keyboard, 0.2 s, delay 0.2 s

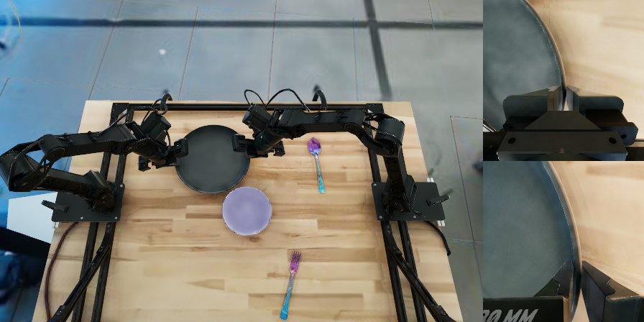R 26 982 451, -48 88 -6, 87 48 9, 6. L -211 981 425, 47 88 5, -87 48 -11, 7. Camera 1030, 0 91 40, 100 0 0

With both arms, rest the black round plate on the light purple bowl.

R> r12 x6 L> d1 r13 x7
